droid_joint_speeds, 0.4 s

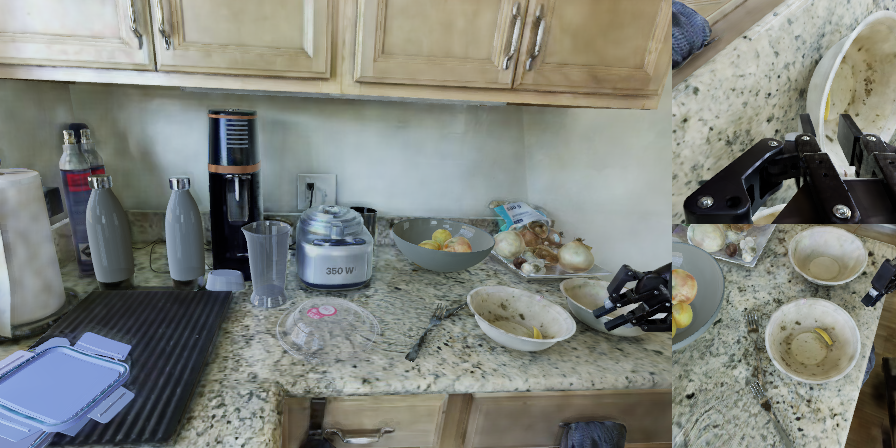R joints 33 7 -48 -156 102 142 -60, 421 -40 98, 49 43 -76, 57 50 65, 26. Camera 91 653 451, 87 -37 -32, -38 -92 4

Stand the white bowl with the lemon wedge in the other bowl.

[-0.04, 0.13, 0.02, 0.02, 0.13, -0.16, -0.04, 0.71]
